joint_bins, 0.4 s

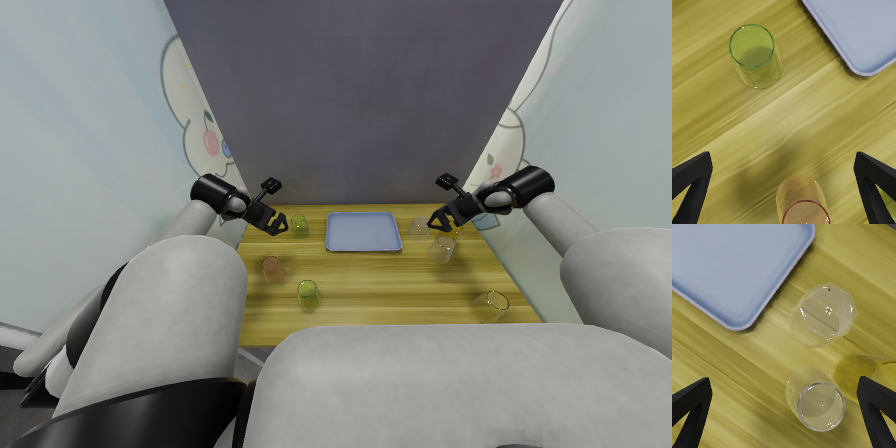R joints -1 54 7 -134 24 74 -37, 510 -261 186, 44 29 -85, 57 -82 1, 89. L joints -1 54 7 -133 25 74 -37, 509 258 184, 43 -30 -85, -57 -82 0, 89. Torso joints 629. Base. Camera 67 57 626, 70 1 -72, -1 -100 -2

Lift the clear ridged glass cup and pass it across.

128 128 128 128 128 128 128 253 128 128 128 128 128 128 128 253 128 144 128 128
